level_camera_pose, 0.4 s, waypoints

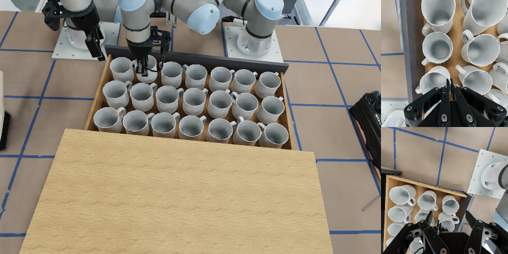R -246 588 610, 10 99 9, -20 -6 98, 87. L -116 683 605, 1 100 4, -3 4 -100, 7. Camera 795, 6 87 49, 100 -7 0
R439647402510599509480494598087 L471671401501600504497504400007

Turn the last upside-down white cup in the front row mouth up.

R438647402510599509480494598088 L471676401501600504497504400000
